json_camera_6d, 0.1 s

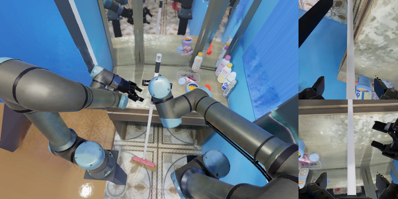R 39 -86 832, 0 -15 99, -99 -12 -1, 88. L -43 -25 966, 78 39 48, -13 -65 74, 88. Camera 939, 0 -55 -83
{"right": {"position": [0.039, -0.086, 0.832], "rotation": [-0.122, 0.981, 0.149, -0.992, -0.122, -0.014], "gripper": 0.088}, "left": {"position": [-0.043, -0.025, 0.966], "rotation": [-0.609, 0.646, 0.460, -0.132, -0.654, 0.744], "gripper": 0.088}}

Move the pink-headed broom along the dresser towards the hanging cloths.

{"right": {"position": [0.038, -0.087, 0.842], "rotation": [-0.123, 0.981, 0.150, -0.992, -0.122, -0.014], "gripper": 0.088}, "left": {"position": [-0.034, -0.021, 0.971], "rotation": [-0.611, 0.627, 0.483, -0.094, -0.663, 0.742], "gripper": 0.088}}
